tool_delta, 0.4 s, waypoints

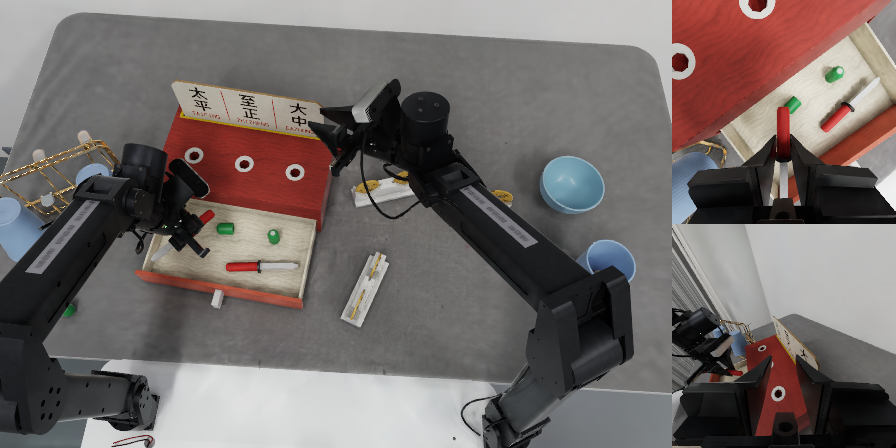R -8 630 437, -84 24 49, 53 19 83, 33. L -238 793 319, 20 95 23, 72 2 -70, 16. Camera 876, 2 92 38, 100 -2 0

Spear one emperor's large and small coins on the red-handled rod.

R480450463502458537502 L536537479496528548484
